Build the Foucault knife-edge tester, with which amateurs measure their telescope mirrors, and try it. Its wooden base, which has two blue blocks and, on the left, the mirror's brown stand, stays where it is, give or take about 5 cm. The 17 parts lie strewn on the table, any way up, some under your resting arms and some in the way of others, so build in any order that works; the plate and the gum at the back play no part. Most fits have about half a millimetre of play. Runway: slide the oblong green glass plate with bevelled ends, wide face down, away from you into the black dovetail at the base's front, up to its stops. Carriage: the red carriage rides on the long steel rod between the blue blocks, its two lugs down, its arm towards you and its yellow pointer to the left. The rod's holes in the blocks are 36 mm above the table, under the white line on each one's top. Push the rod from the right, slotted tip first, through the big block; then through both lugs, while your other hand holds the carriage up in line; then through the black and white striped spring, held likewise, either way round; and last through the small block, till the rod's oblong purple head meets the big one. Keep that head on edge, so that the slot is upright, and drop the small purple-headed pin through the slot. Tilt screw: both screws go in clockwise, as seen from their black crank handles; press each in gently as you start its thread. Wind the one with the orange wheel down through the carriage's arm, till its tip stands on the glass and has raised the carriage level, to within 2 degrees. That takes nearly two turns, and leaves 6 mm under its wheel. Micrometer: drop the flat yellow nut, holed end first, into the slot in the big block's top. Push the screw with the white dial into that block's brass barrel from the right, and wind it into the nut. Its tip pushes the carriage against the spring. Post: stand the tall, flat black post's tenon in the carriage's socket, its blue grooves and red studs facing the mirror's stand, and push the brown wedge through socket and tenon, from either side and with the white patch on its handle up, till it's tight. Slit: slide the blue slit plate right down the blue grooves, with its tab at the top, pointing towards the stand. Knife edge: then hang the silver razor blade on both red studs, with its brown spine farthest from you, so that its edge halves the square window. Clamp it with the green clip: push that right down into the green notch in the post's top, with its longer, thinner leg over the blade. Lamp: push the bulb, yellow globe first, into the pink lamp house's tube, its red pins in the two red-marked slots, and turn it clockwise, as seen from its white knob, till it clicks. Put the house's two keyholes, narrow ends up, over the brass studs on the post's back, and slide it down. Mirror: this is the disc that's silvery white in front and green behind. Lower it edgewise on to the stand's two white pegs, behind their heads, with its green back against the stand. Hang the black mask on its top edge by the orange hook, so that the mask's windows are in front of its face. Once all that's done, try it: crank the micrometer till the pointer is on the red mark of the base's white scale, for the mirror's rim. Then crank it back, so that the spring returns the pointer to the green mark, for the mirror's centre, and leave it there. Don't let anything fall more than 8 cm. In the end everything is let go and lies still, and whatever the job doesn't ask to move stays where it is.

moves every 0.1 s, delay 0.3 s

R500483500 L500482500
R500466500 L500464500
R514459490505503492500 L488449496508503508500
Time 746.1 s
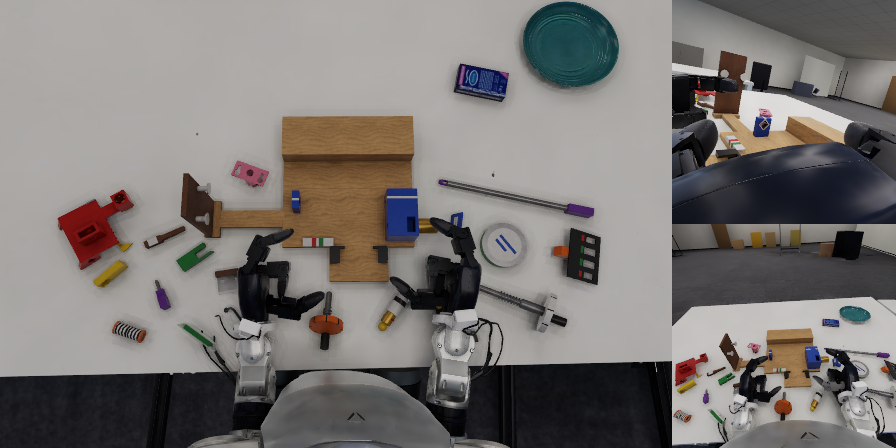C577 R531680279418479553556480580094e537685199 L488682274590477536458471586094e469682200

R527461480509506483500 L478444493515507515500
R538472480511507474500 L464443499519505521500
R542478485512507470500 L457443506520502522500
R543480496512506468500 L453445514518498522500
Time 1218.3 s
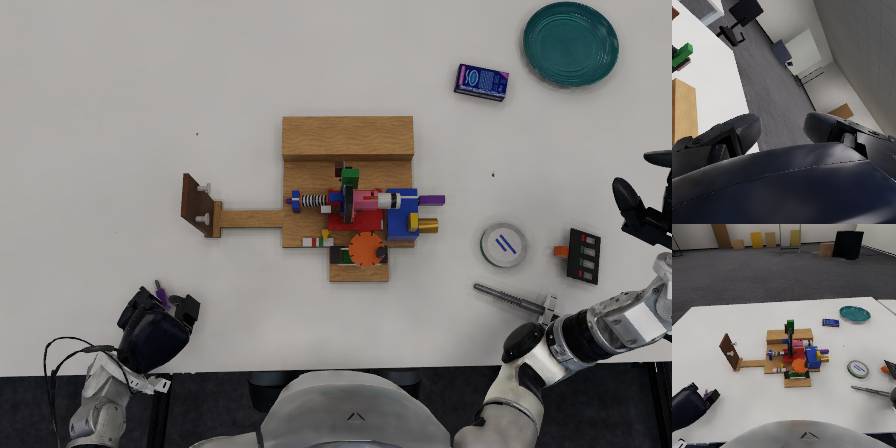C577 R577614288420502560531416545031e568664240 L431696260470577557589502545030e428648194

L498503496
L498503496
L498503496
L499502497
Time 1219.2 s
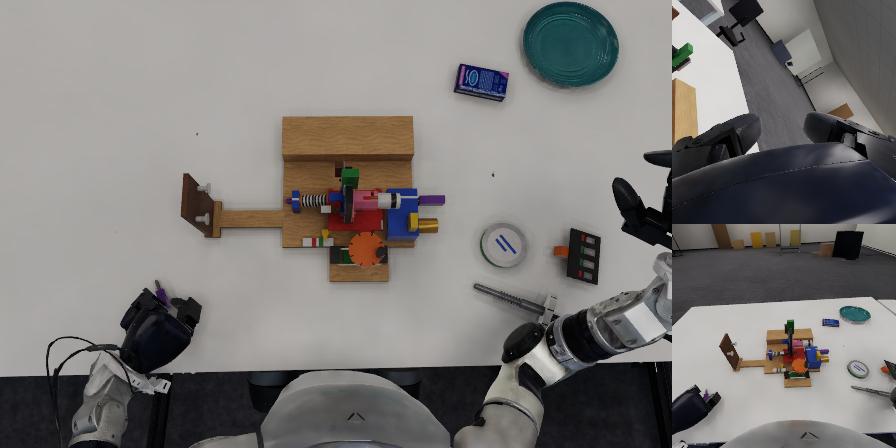C577 R577614288420502560531416545031e568664240 L431699259470578555589504545030e429650195

L498503503
L498505504
L498507503
L498507503
L498507503
L498506503
L498506503
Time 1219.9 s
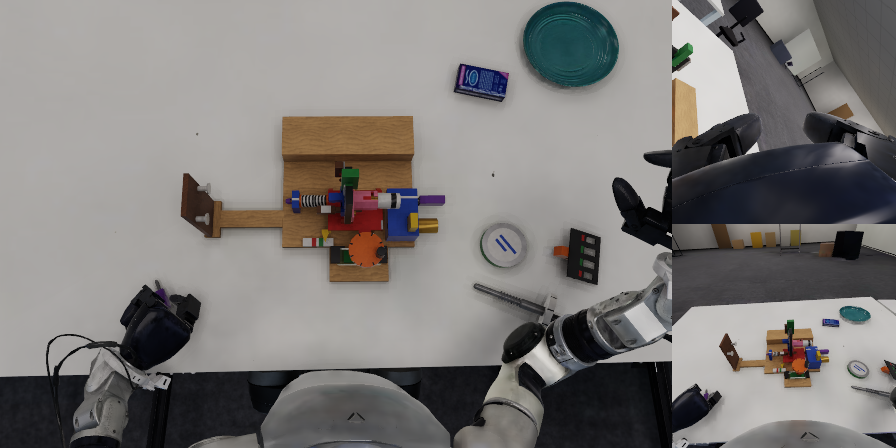C577 R577614288420502560531416545031e568664240 L430700261469577555589503545030e429651196

L499505502
L500503501
hold
hold
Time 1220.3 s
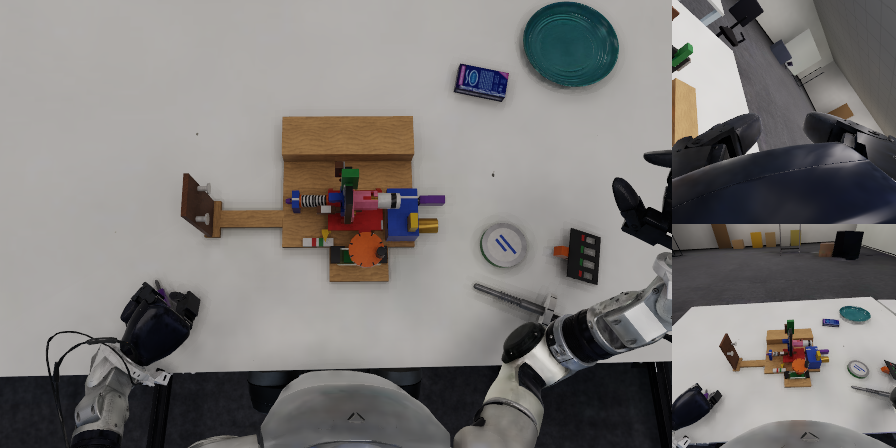C577 R577614288420502560531416545031e568664240 L429702262469577555589503545030e429653197

L501500501500501500471
L500500501500501500471
L500500500500501500482
L500500500500500500493
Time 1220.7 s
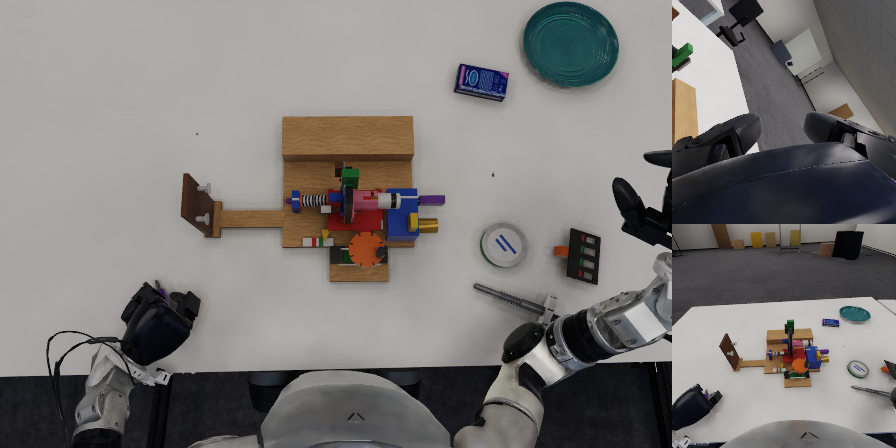C577 R577614288420502560531416545031e568664240 L429703262469578555589504545025e429653197

L500500500500500500493
L500500500500500500493
hold
hold
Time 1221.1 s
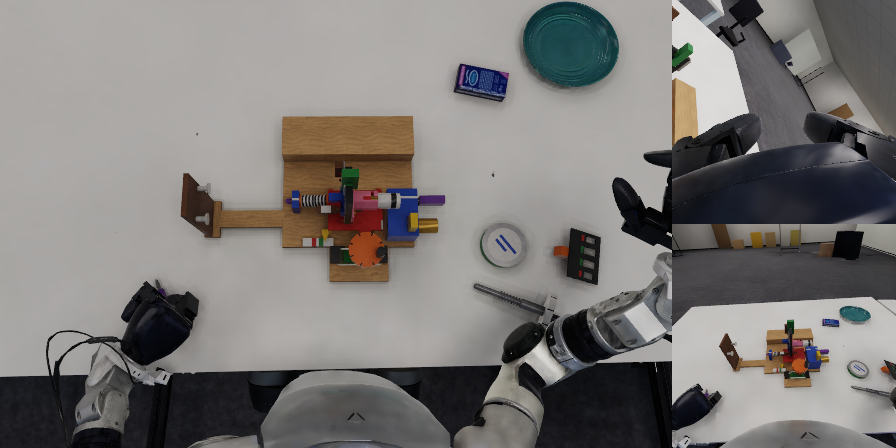C577 R577614288420502560531416545031e568664240 L429703262470578555590503544012e429653197

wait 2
R480506505496491498490 L500488500
R459512509492482496490 L501477500
R442519510488475495494 L513470512502495487493
R437522507487472494500 L525469525503491475493
R436525502485471495500 L539471531501492465493
R438528498484471495500 L548473530499495461493
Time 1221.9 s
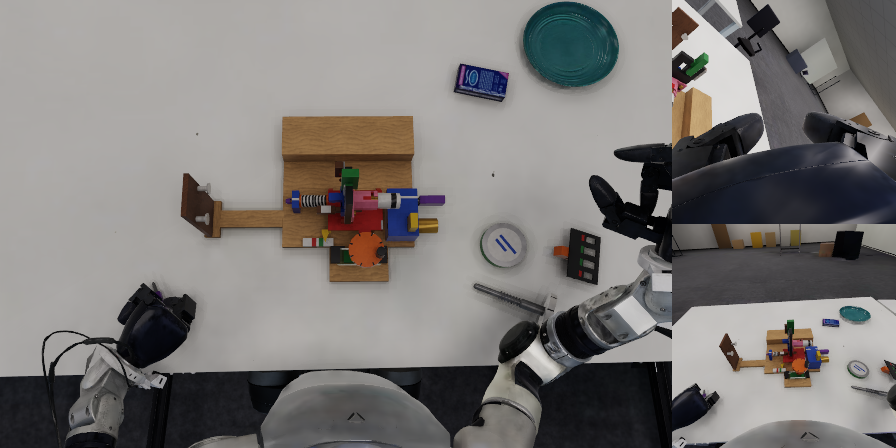C577 R569618290413508549523419554029e566665241 L429699261470579554589504544012e428651197

R439531492482471496500 L558473527497502460493
R441534488481472496500 L564472523496507460493
R444536482480472497500 L567469517495514463493
R447536479479473497500e491511494 L568466513496517465493
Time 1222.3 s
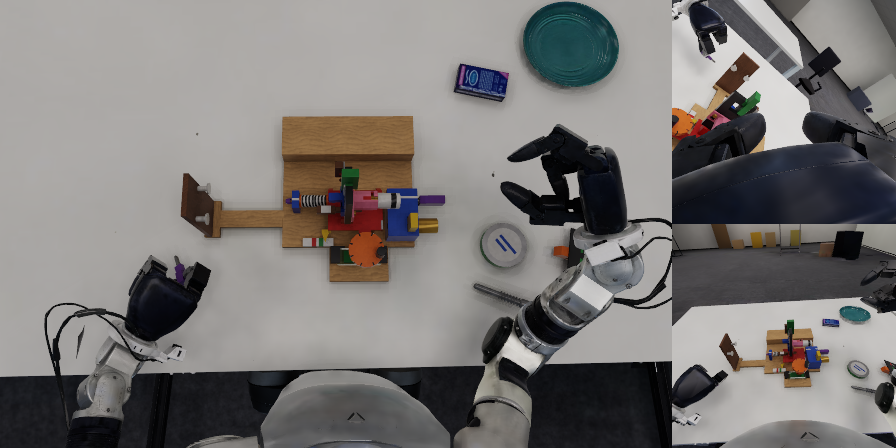C577 R546627292403520514496430572027e561667243 L443689272497585553581471551012e428653201

R453534475479474497500e493510493 L567462506496522468493
R457532472479475497500 L567459500497525470493
R465525473483480499500 L564456491498529473493
R471520476486484500500 L562455485500532475493
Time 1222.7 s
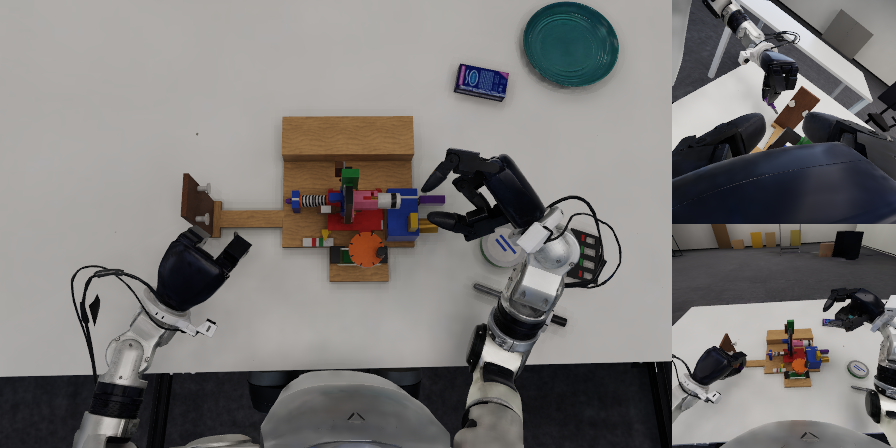C577 R527641286405522476468451581027e557672241 L466678279541579546569441541012e429659211

R477511481493490500500 L554456477501533479493
R480505485497495500500 L546459472502533482493
R488501491 L533468472502528487493
R495499497 L525474474503524489493
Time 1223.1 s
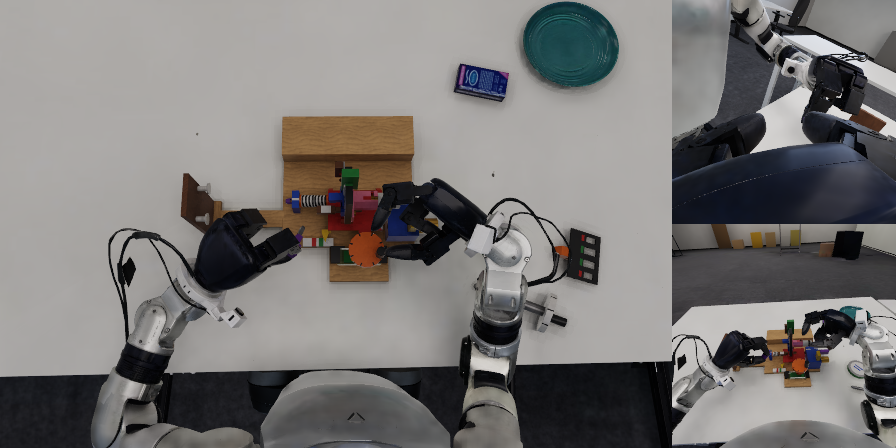C577 R516650278414517452449468580027e554675239 L486664277572564529559423523012e432663221

L514484484502514494493
R500498502 L506491492501507496493
R500498502 L502495498500503498493
R500498502 L501495499
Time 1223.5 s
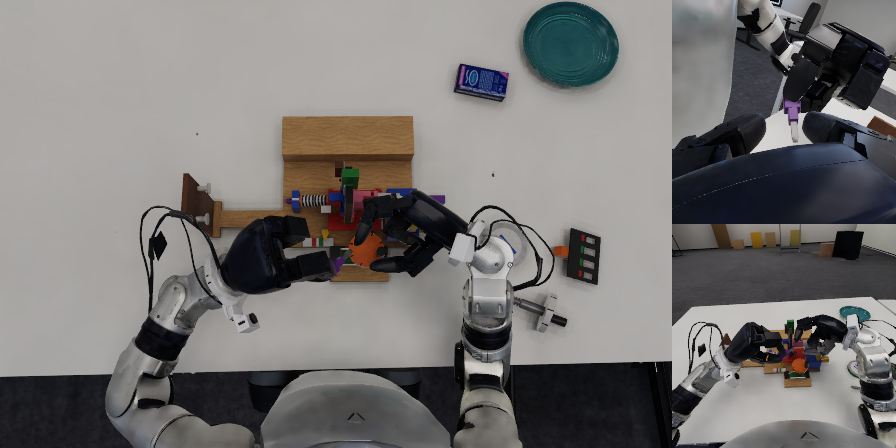C577 R510651274417515447445471578027e553676238 L499652268587549501549413500012e436664231

R501499501 L501495500
R501499501 L501495499
L501496499
L501497499
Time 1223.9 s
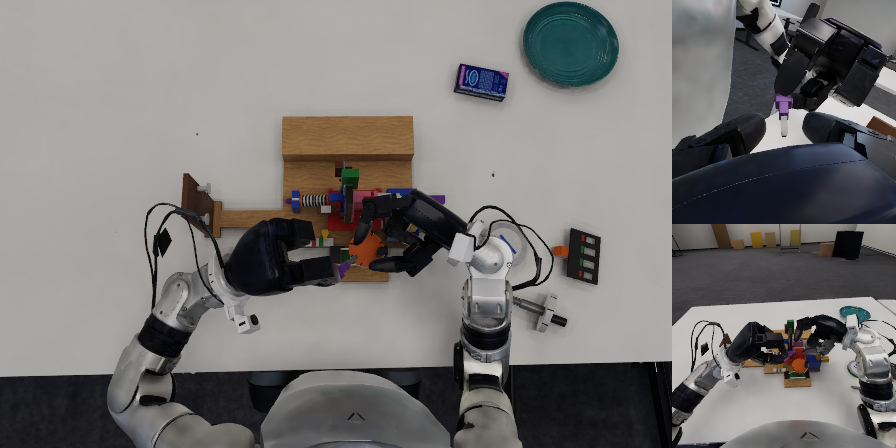C577 R510651274417515447445471578027e552676238 L500651267588548498548412498012e436664232

L501498499
hold
hold
hold
